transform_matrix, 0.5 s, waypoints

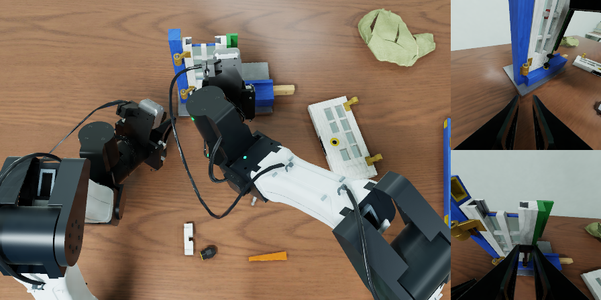R 447 43 170, 94 5 -35, 6 -100 1, 19. L 400 152 66, 76 -54 -36, -55 -83 9, 19. Camera 34 36 901, 34 0 -94, 0 -100 0
right matrix: 0.346 0.057 0.937 0.447 0.034 -0.998 0.048 0.043 0.938 0.015 -0.347 0.170; gripper: 0.019
left matrix: 0.343 -0.551 0.761 0.400 -0.129 -0.830 -0.543 0.152 0.930 0.088 -0.356 0.066; gripper: 0.019

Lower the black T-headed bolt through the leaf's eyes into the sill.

right matrix: 0.339 0.057 0.939 0.451 0.027 -0.998 0.051 0.043 0.940 0.008 -0.340 0.170; gripper: 0.000
